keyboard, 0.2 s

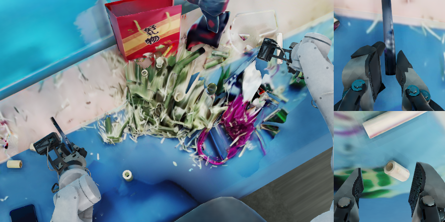R 415 1187 548, 11 92 38, 34 -39 85, 54. L -296 1194 250, -29 69 66, 84 -15 52, 11. Camera 1246, 0 96 30, 100 0 0

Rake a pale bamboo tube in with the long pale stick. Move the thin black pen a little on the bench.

R> d8 r3 s3 k5 q11 l8 L> d2 f2 s3 k6 e8 j7 x11
